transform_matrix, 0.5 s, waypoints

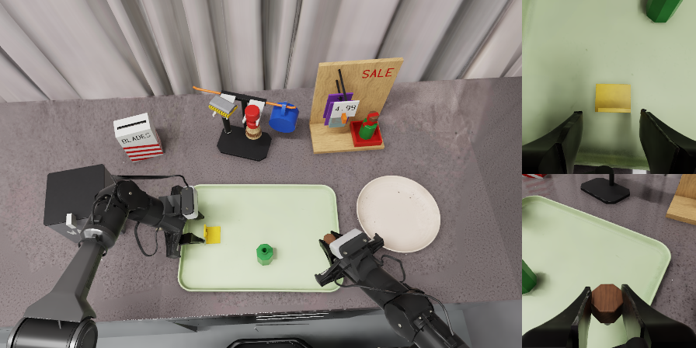R 245 -149 81, 73 44 -52, 51 -86 -1, 25. L 294 149 46, 2 -50 -86, -100 -2 -1, 51. Camera 17 -8 848, 46 0 -89, -3 -100 -2
right matrix: 0.452 0.513 0.730 0.245 0.256 -0.859 0.444 -0.149 0.855 -0.013 -0.519 0.081; gripper: 0.025
left matrix: 0.017 -1.000 0.018 0.294 -0.864 -0.024 -0.502 0.149 0.503 -0.007 -0.864 0.046; gripper: 0.051

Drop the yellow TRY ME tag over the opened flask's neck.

right gripper: 0.015
left matrix: 0.020 -1.000 0.016 0.291 -0.864 -0.025 -0.503 0.135 0.503 -0.004 -0.864 0.022; gripper: 0.052
